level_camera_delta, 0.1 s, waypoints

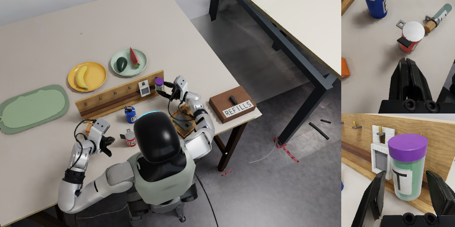R -40 1006 785, -90 2 44, 44 1 90, 49. L -229 981 498, 47 67 58, 78 -1 -62, 0. Camera 1104, 0 84 54, 100 -1 0

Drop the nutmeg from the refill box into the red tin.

R537499481500496491502 L500500500500500500500
